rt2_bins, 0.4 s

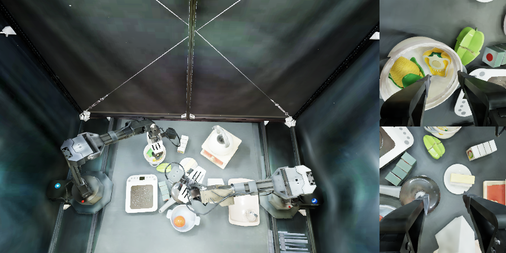R 37 4 199, 46 33 -82, 81 -54 23, 46. L 183 154 66, -34 -11 -93, -86 -37 36, 36. Camera -196 5 1225, 43 -1 -90, 2 -100 2

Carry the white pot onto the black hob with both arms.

0 151 165 108 117 122 166 74 169 136 149 127 130 95 78
